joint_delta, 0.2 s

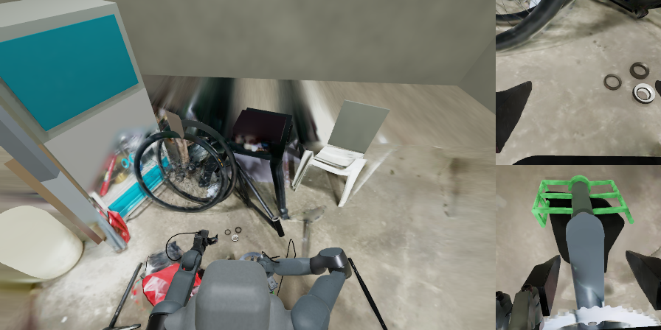R joints -1 53 -87 98 -62 30 -47, 292 -138 93, 0 0 -100, -46 89 0, 61. L joints 70 -73 -23 -100 -15 37 0, 543 204 235, 79 -14 -59, -17 -98 0, 101. Camera -83 -20 1555, 68 0 -73, 2 -100 3

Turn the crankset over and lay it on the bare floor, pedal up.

R494505497484491497509499
